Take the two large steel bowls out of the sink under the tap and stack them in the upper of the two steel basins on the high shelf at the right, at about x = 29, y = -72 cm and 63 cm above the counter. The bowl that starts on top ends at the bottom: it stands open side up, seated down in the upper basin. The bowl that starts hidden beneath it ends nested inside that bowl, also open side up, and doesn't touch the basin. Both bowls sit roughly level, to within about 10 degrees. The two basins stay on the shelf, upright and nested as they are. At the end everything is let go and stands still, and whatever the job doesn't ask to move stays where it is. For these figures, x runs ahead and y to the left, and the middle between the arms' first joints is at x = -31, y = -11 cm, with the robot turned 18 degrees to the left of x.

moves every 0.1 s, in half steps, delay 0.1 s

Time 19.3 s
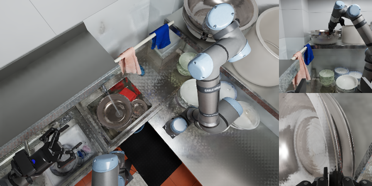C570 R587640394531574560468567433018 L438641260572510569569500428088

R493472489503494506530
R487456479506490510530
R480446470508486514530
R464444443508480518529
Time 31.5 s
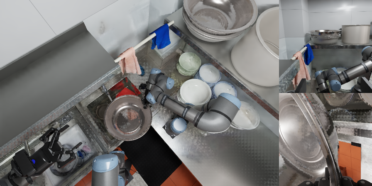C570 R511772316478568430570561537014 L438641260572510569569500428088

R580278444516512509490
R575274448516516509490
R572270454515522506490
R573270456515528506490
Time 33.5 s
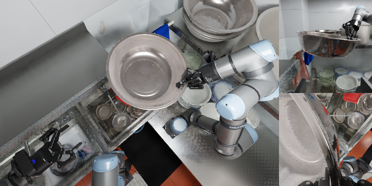C570 R543645315430572493570565469014 L438641260572510569569500428088

R520388631503576502490
R524394636504576505490
R531400640506578506490
R536406640508578507490
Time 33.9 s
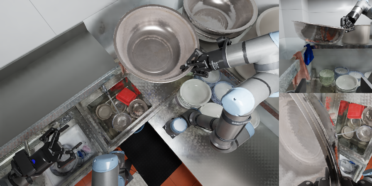C570 R545631330432571516556565449014 L438641260572510569569500428088

R544412642508580507490
R549416640508580509490
R555424642508582509490
R561430640509584512490
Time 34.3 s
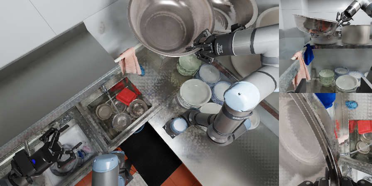C570 R550621347439569540535568436014 L438641260572510569569500428088

R566438643509586512490
R570446643508588514490
R574458650506594513490
R576470654506598513490
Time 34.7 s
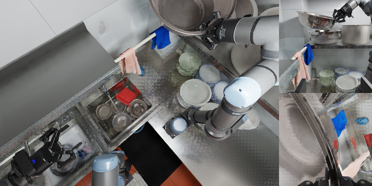C570 R558613364454565561508571431014 L438641260572510569569500428088

R576492662505604512490
R574512669503610511490
R569540670503612506490
R565564670502614501490
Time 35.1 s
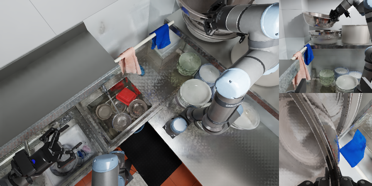C570 R567612383481562576475572435014 L438641260572510569569500428088

R556580653501604494490
R550588639501594489490
R539578610502574488490
R530568586502556488490
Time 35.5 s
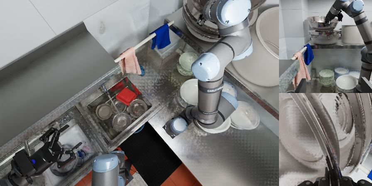C570 R574621402516562576450572451014 L438641260572510569569500428088

R520548557501536489490
R513530535501522494490
R507516520500512496490
R505508512499506497490
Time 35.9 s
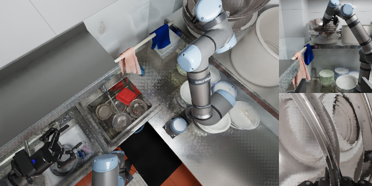C570 R577627410532561573445574461014 L438641260572510569569500428088

R503504506
R502502505
hold
hold
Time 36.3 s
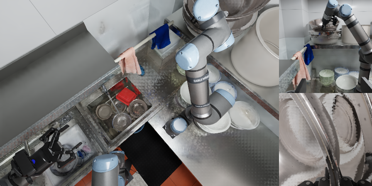C570 R577628411533561572445575462014 L438641260572510569569500428088

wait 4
R493504492497500505490
R487510486492500509490
R481516480487500515490
R476522477484500521490
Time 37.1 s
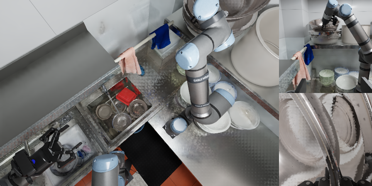C570 R577628410533562571444573461014 L438641260572510569569500428088

R481526480482500524490
R487526486480502528490
R495526493480502528490
R503524499481500526490
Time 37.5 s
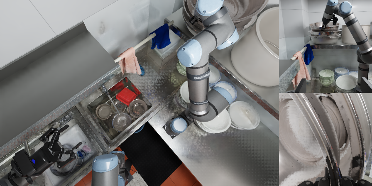C570 R575631408527570566438565456014 L438641260572510569569500428088

R505520503483500522490
R509516505487500518490
R508514507489500515490
R508512507490500513490
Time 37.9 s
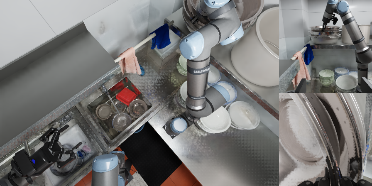C570 R575633408520577561432555452014 L438641260572510569569500428088

R506508506493500508490
R503506502494500506490
hold
hold
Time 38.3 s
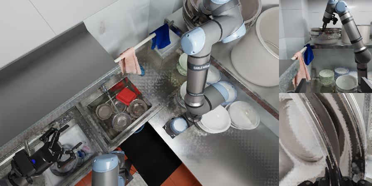C570 R576634409517579558429551451014 L438641260572510569569500428088

hold
hold
hold
hold
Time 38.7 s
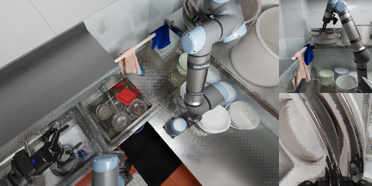C570 R576634409516580558429550450014 L438641260572510569569500428088

hold
hold
R505492503504498500532
R509486508507496499532
R512480507512494500532
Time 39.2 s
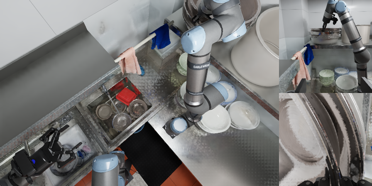C570 R576634409516580558429550450014 L438641260572510569569500428088

R516474504516494500532
R509472496517492498531
R501474487514492499514
R493474480514492499500
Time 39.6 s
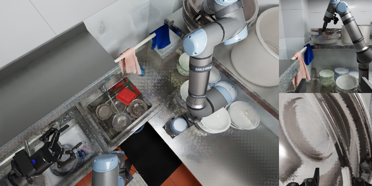C570 R578632409515576563430553452046 L438641260572510569569500428088

R489470475514492499500
R481470469516492500500
R476470466516492500500
R457468450517490498500
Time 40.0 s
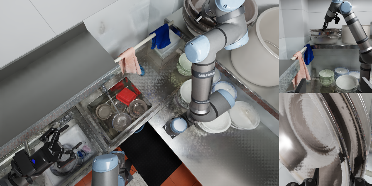C570 R577628407513572568432556453046 L438641260572510569569500428088

R441468437519490499500
R415476436517490498500
R394488440514492499500
R377500453509494500500
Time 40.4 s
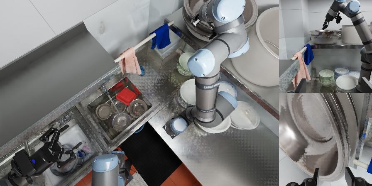C570 R570625400511567573435560454046 L438641260572510569569500428088

R368510464504496500500
R380514476
R396514485
R427512491
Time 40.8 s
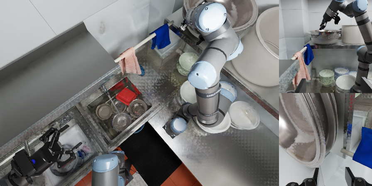C570 R555625396509565575435561455046 L438641260572510569569500428088

R452508496
R474506497
R487502499
R494502499
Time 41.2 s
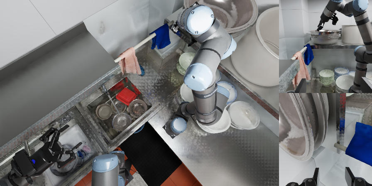C570 R548626395509565575435562455046 L438641260572510569569500428088

R496502500
hold
hold
hold
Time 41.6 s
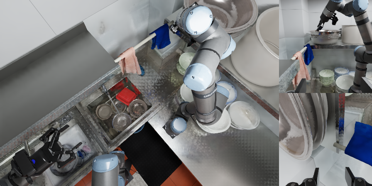C570 R548626395509565575435561455046 L438641260572510569569500428088

hold
hold
hold
hold
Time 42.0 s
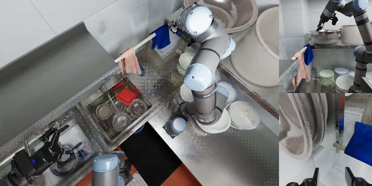C570 R548627395509565575436562455046 L438641260572510569569500428088

hold
hold
hold
hold
